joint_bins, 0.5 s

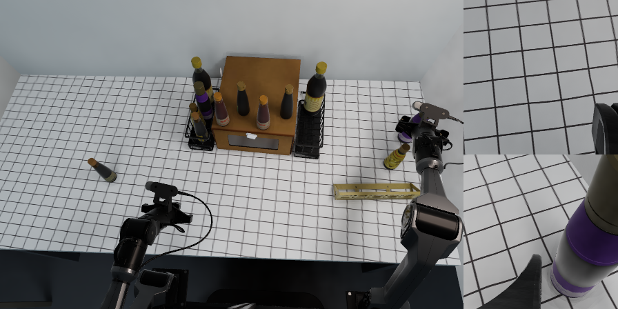R joints -14 120 -91 -16 18 24, 552 -471 139, 69 -31 -66, -41 -91 0, 86. L joints -7 50 -37 -5 50 7, 214 273 179, 52 -8 -85, -15 -99 0, 0. Camera -6 2 1029, 42 13 -90, 11 -99 -10

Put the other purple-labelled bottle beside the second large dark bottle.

127 143 113 130 127 126 219 128 128 128 128 128 128 0
